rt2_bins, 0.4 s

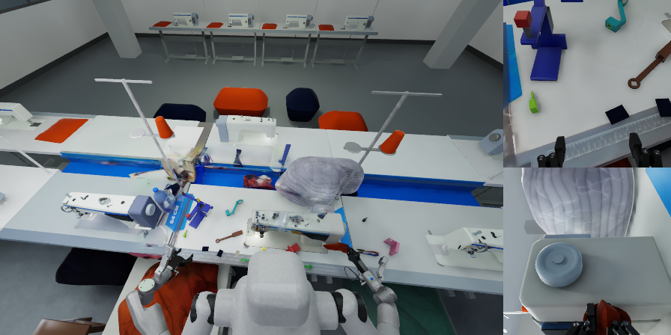R 284 -452 113, 91 41 0, -1 0 -100, 10. L 255 437 121, 75 -32 -58, -38 -93 1, 70. Camera -42 72 1210, 64 0 -77, -1 -100 -1

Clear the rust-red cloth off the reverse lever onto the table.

0 128 124 129 128 129 126 255 128 128 128 128 128 128 0
